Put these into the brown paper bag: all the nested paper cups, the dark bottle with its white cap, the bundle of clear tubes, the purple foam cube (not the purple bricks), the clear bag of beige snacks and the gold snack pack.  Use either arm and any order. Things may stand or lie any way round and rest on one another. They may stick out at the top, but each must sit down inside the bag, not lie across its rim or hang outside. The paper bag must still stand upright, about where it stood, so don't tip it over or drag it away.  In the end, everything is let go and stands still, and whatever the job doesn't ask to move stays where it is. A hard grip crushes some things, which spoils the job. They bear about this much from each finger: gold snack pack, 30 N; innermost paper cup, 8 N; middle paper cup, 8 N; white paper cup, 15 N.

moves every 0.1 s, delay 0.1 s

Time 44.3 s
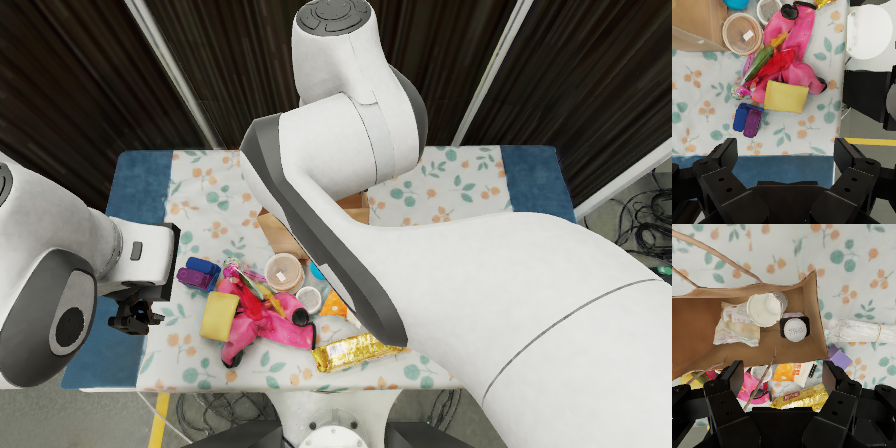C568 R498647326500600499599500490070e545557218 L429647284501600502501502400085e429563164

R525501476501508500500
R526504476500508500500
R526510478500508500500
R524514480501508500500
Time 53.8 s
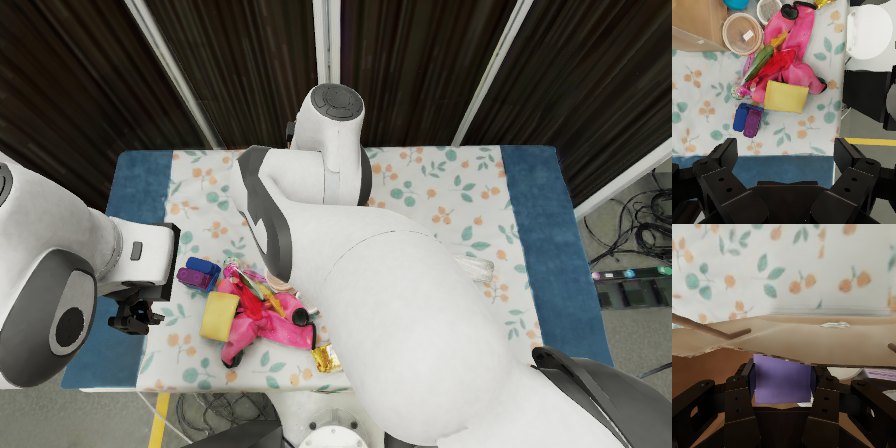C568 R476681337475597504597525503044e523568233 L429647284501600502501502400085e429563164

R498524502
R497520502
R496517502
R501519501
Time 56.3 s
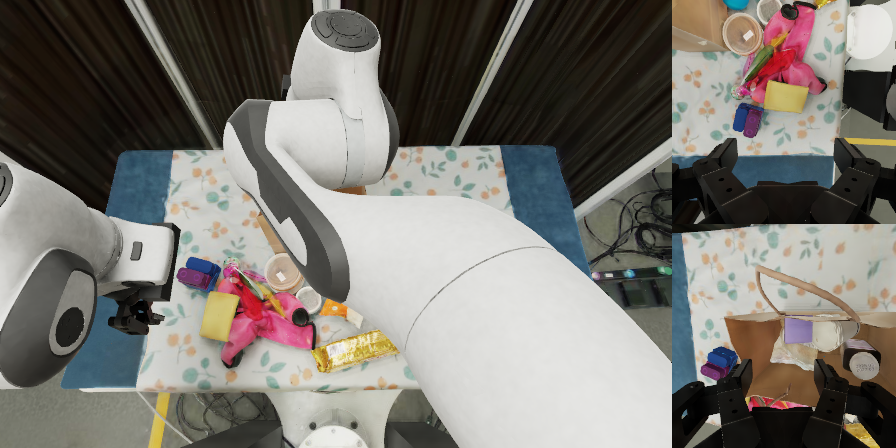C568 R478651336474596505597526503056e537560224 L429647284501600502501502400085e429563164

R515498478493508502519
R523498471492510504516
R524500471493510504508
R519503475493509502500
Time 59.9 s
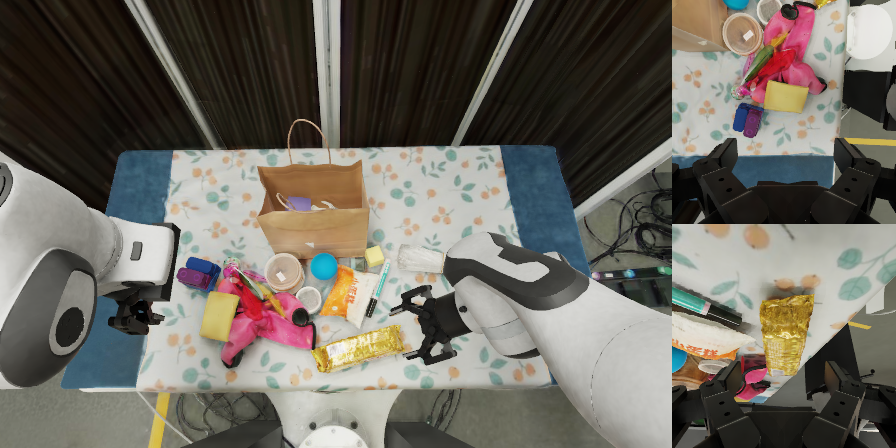C568 R525701272432571482527502404074e556557219 L429647284501600502501502400085e429563164

R499508499499502500500
R500505500
hold
hold
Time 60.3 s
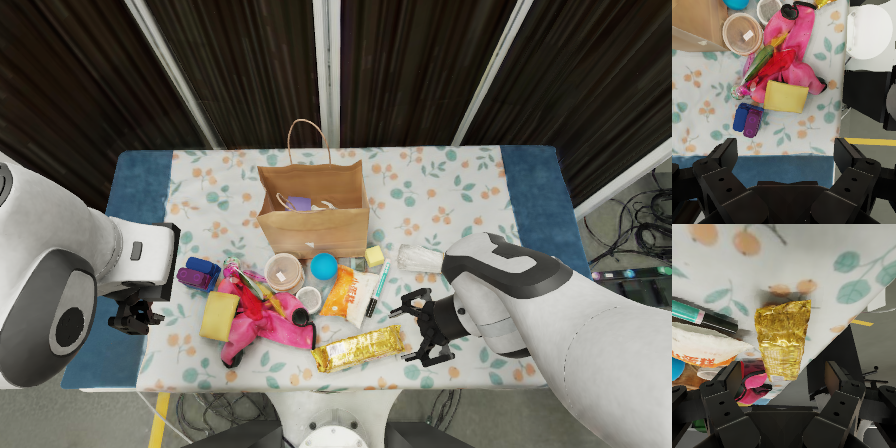C568 R525703272432571482525500403074e553558222 L429647284501600502501502400085e429563164

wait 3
R496508499
R492517498
R490525497
R490524499
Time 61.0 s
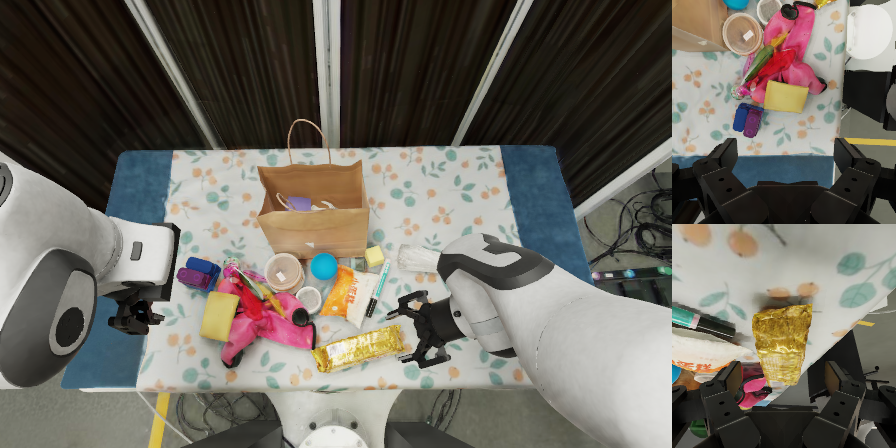C568 R523707271432571482525500403074e548559226 L429647284501600502501502400085e429563164

R492520501
R493519500
R496512500500500501474
R498506500500500500474
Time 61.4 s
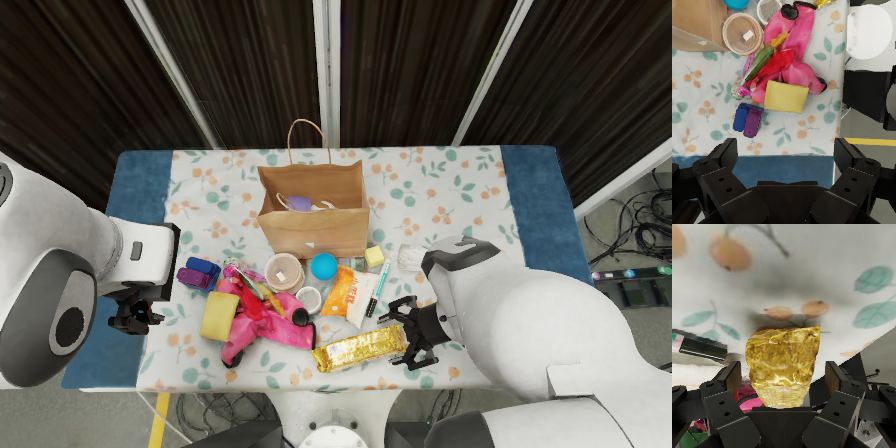C568 R519716270432571482526500403073e537564235 L429647284501600502501502400085e429563164

R501500501500500500477
R501500500500500500486
R500500499500500500494
hold
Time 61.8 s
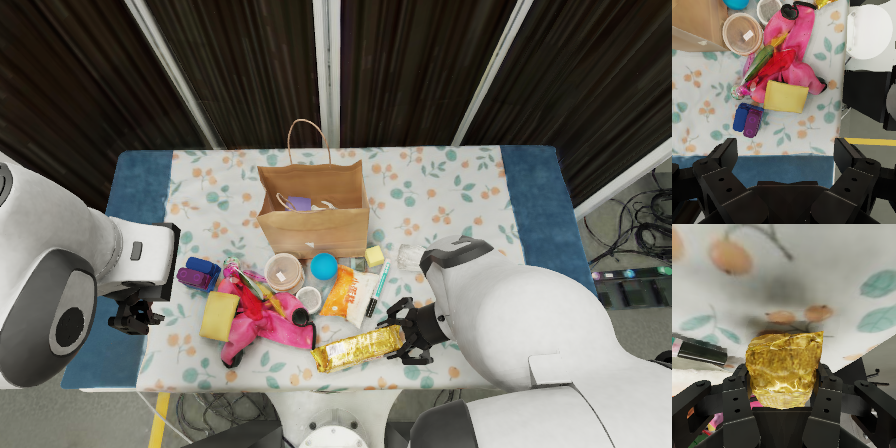C568 R519716271432571482526500403048e536565235 L429647284501600502501502400085e429563164

R500485499
R500471499
R500458501505496496500
R502457500509492492500
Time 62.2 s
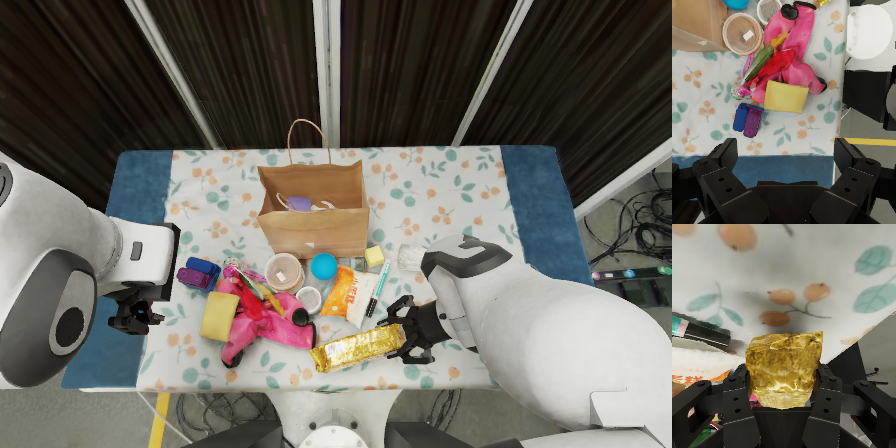C568 R519709271433572482527501404048e544561227 L429647284501600502501502400085e429563164

R499460500510491489500
R499461501510491490500
R501464504510490489500
R500463505509490489500
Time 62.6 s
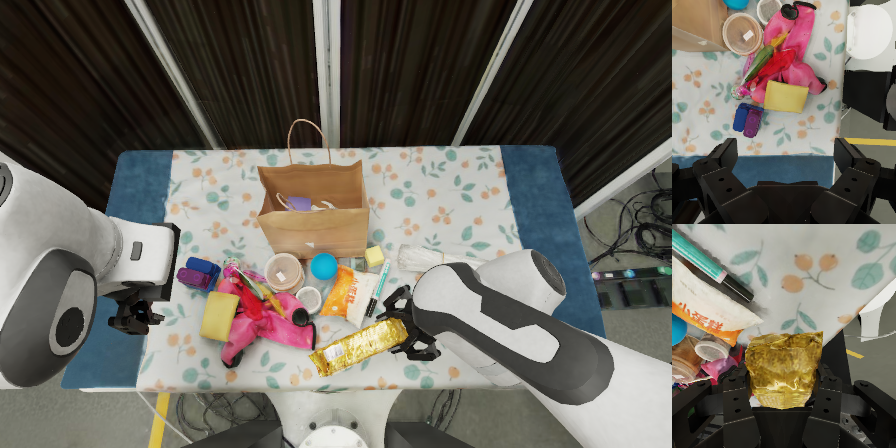C568 R519692272445582486541512410048e571556201 L429647284501600502501502400085e429563164

R497463508510491489500
R497463508510491489500
R496464511510491489500
R495465512510490490500
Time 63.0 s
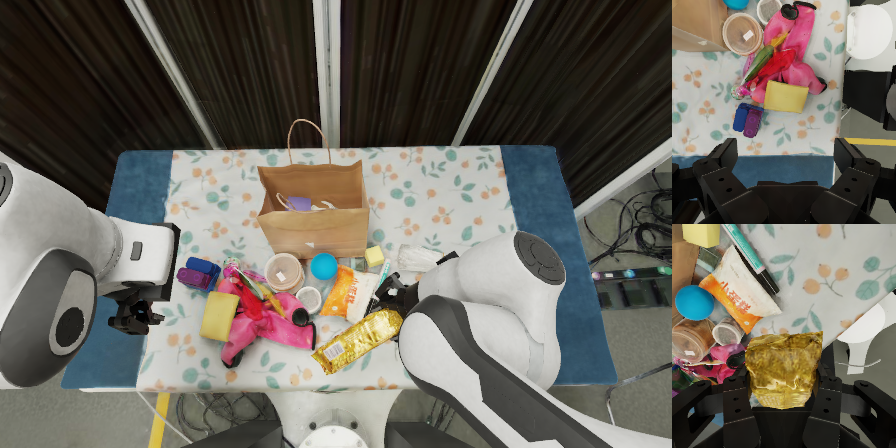C568 R517677276460591493556518419048e576559185 L429647284501600502501502400085e429563164

R494465515510491490500
R494466515510491489500
R493467517510491489500
R492468518510491490500
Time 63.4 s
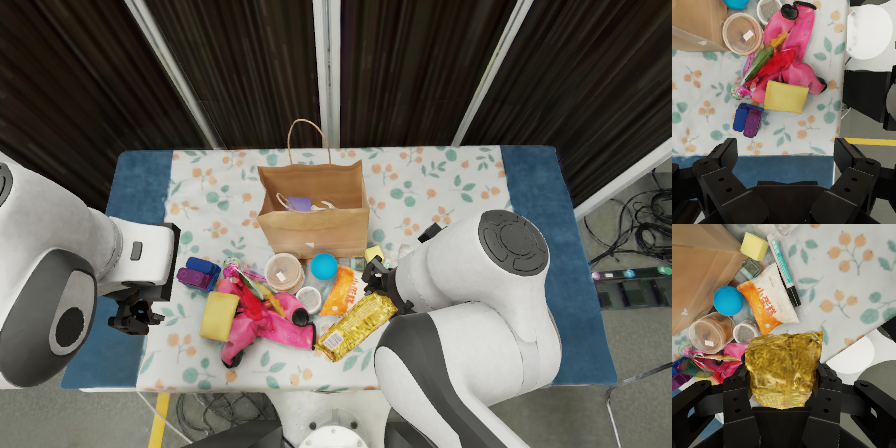C568 R514663282474597503570521432048e575560178 L429647284501600502501502400085e429563164

R494475516509493492500
R496480513507495493500
R499491506503497496500
R501497502
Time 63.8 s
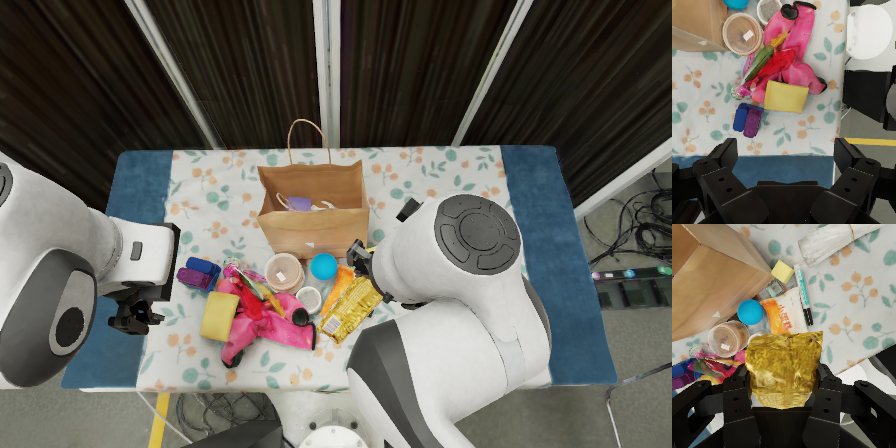C568 R511653288484598512579520442048e573560177 L429647284501600502501502400085e429563164

R502500501
hold
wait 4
R497492506503498497500
R494484512506495495500
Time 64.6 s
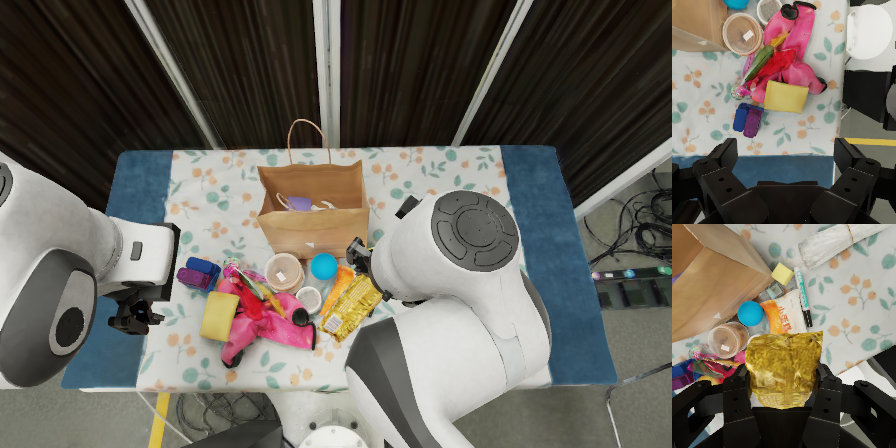C568 R511652288485598513580520443048e572560177 L429647284501600502501502400085e429563164

R489475519509492492500
R489473522510491490500
R488471525511490489500
R487471526511490489500
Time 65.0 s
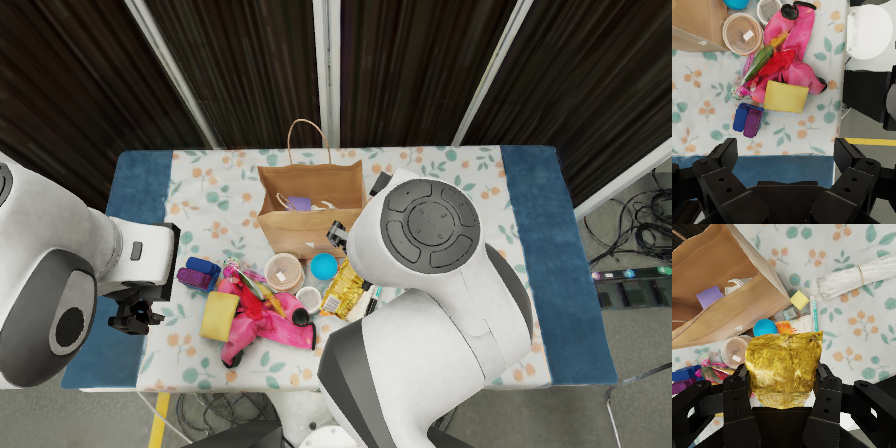C568 R507642296494597525588517456048e569558179 L429647284501600502501502400085e429563164

R487473527511491489500
R486474528511491489500
R485476529511490489500
R485476530512490489500
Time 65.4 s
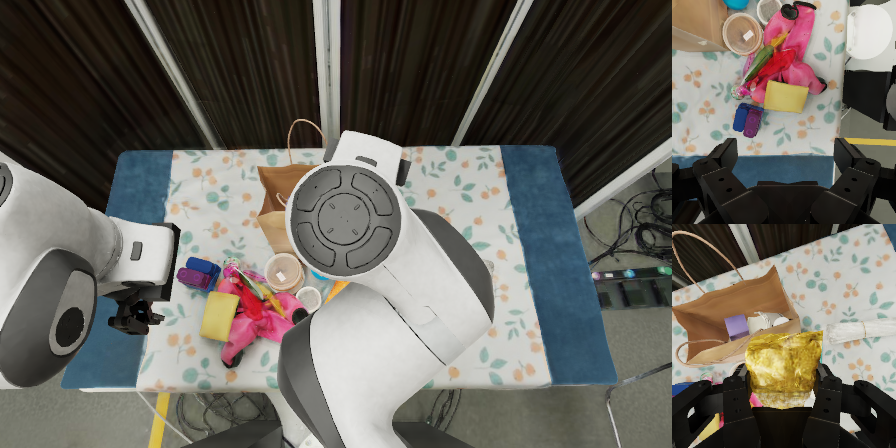C568 R501630308504591541596508473048e563557183 L429647284501600502501502400085e429563164

R485477531512490490500
R484478531512490490500
R484481531511491490500
R484484530510491490500
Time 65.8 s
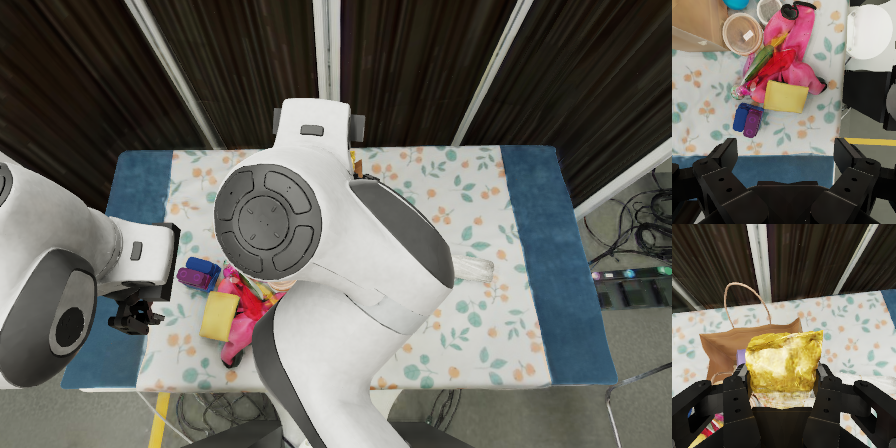C568 R494621320509582557599497489048e557555189 L429647284501600502501502400085e429563164

R489490521507494494500
R489492522507494494500
R486493526509492492500
R487496521507495494500
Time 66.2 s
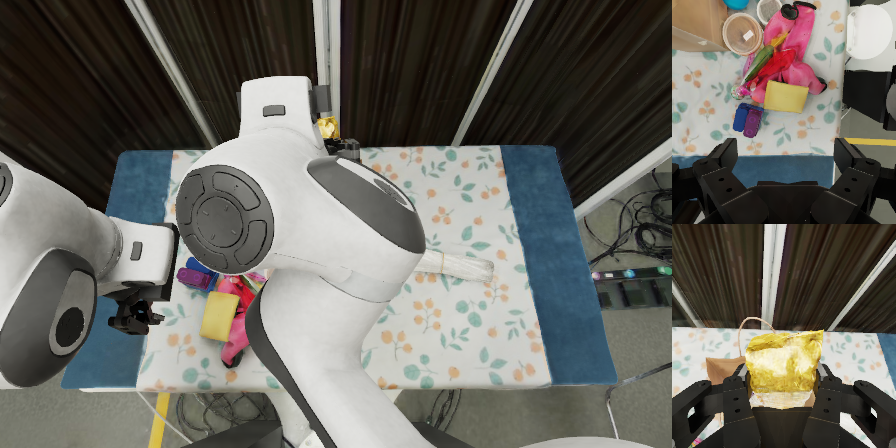C568 R489616330511573567599486499048e553554195 L429647284501600502501502400085e429563164

R492510514503498498500
R495517508
R495529506
R498535504
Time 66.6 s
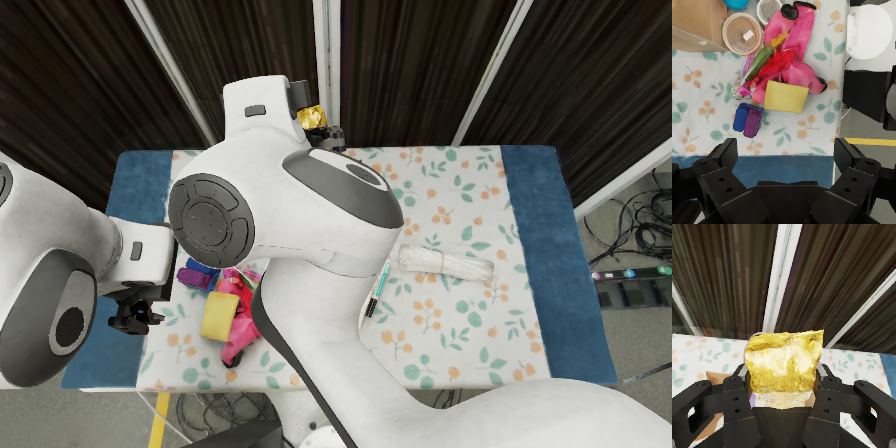C568 R485621336511570570598482502048e549554201 L429647284501600502501502400085e429563164

R500534501
R499532500
R498533501
R499535501
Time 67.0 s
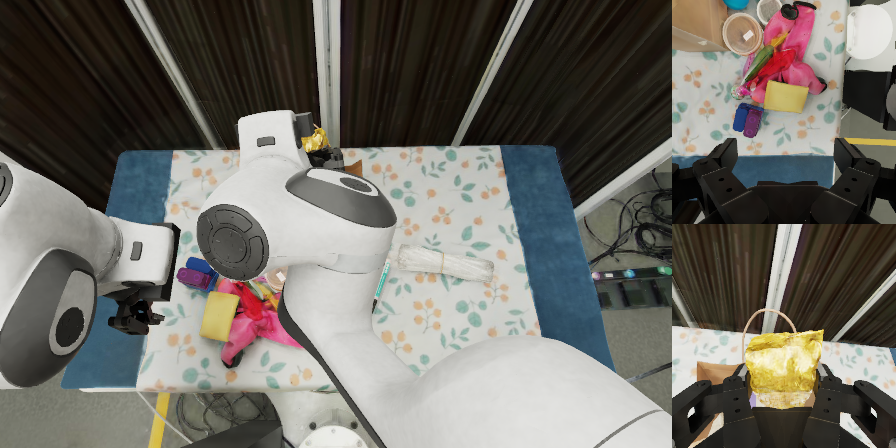C568 R485636337511570570598482502048e547555207 L429647284501600502501502400085e429563164

R499522501
R499521501
R499525501
R499535501
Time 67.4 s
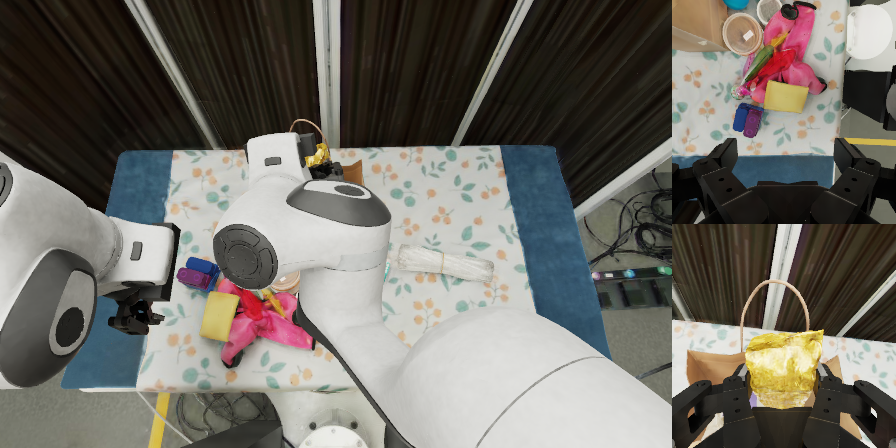C568 R485647337512570571598482502048e545556212 L429647284501600502501502400085e429563164

R499529501
R499518502
R499514501
R499515500
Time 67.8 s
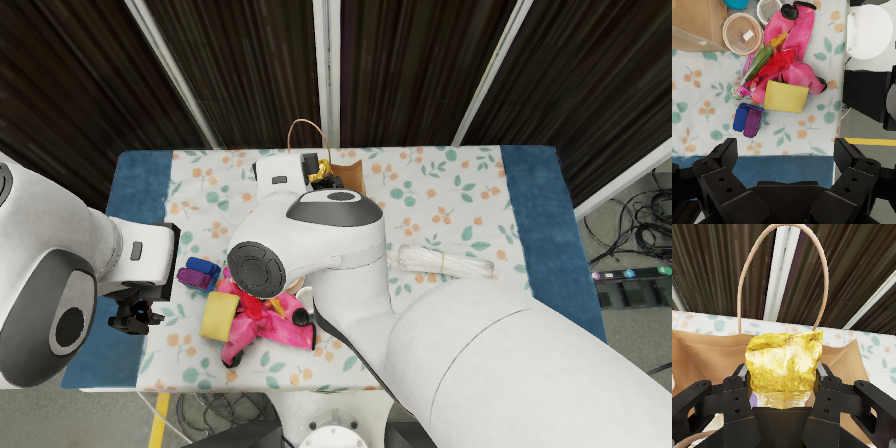C568 R485658337512570570598482502048e543557218 L429647284501600502501502400085e429563164

R498508500501500500509
R498502500501500500509
R498500500501500500507
hold
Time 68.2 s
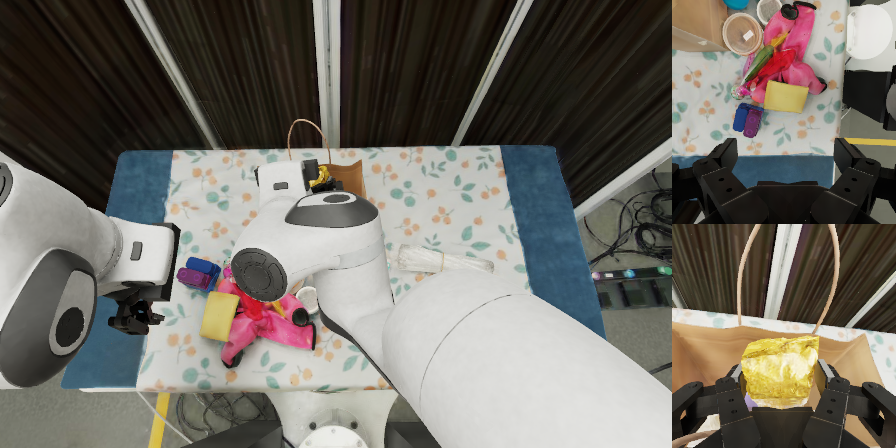C568 R485661338512569571598482502057e542558220 L429647284501600502501502400085e429563164

R498491491
R497480482
R496465475
R497460475
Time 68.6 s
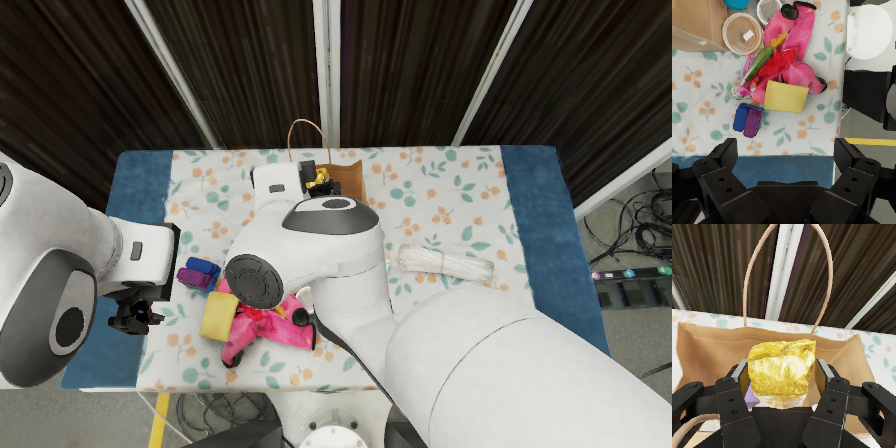C568 R484655334511569572598482502057e543557215 L429647284501600502501502400085e429563164

R498463484
R500469490
R500485495
R500496497
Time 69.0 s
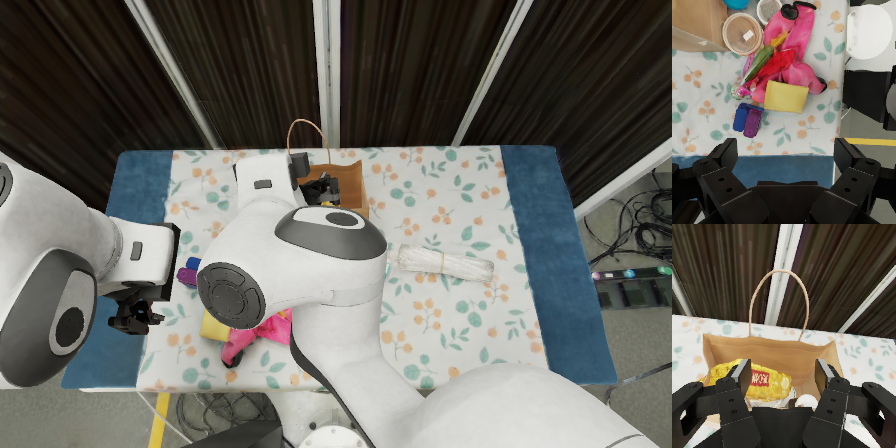C568 R483641328511569572598482502057e548555204 L429647284501600502501502400085e429563164

R500504498
R500502499
hold
hold
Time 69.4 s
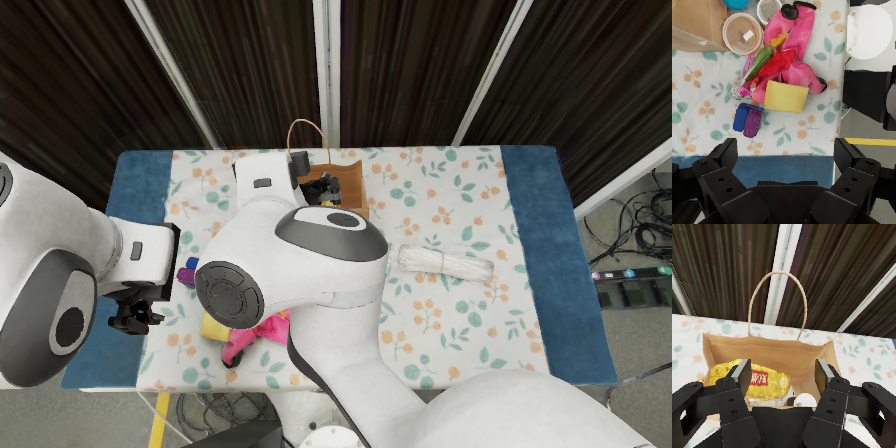C568 R484641328512569571598482502057e548555203 L429647284501600502501502400085e429563164

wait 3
R508497498499505503519
R517492497498509505519
R528488495497514505517
R532489493496516506509
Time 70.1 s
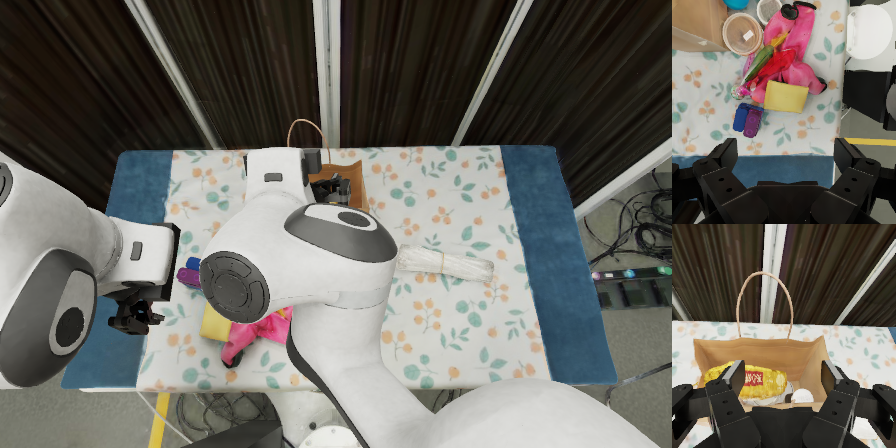C568 R488639327515571569599487492072e550554201 L429647284501600502501502400085e429563164

R534494492495517507500
R534497493496517507500
R521500495498510503500
R519504496498510504500
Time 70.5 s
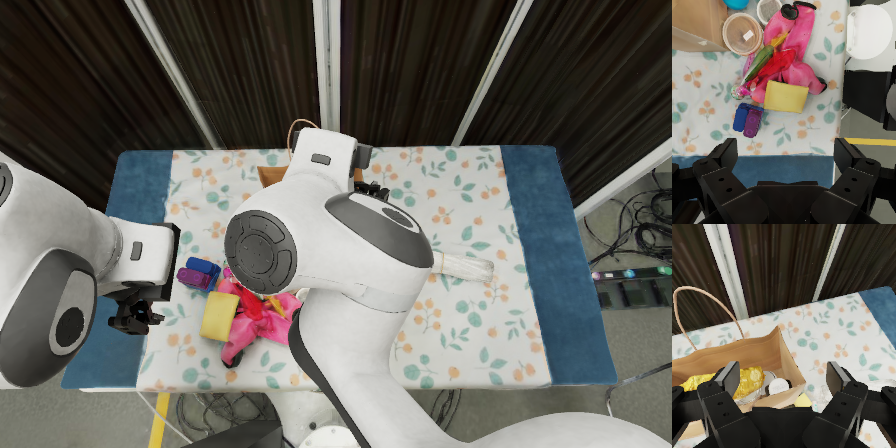C568 R502636325523577560595495469077e553554195 L429647284501600502501502400085e429563164

R526509494497515507500
R535514494496517507500
R530518494496517507500
R515513496498510504500
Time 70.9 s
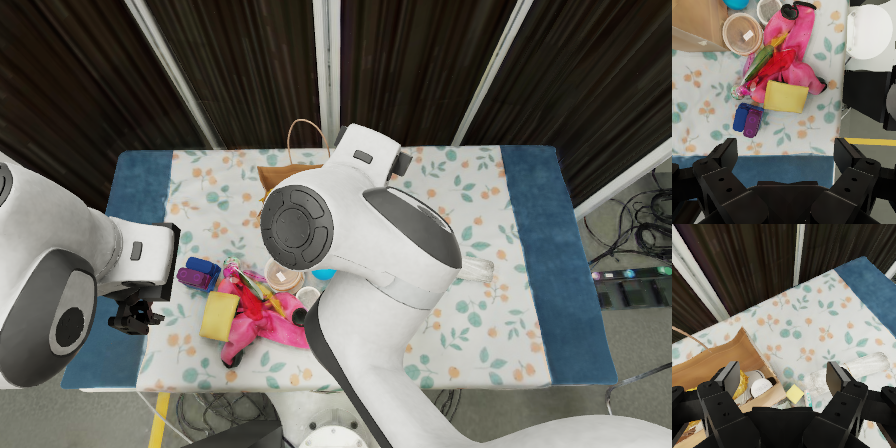C568 R514641323528582551586502449077e554554194 L429647284501600502501502400085e429563164

R513514498498509503500
R517520497498514506500
R515518498497510504500
R512518500498510504500
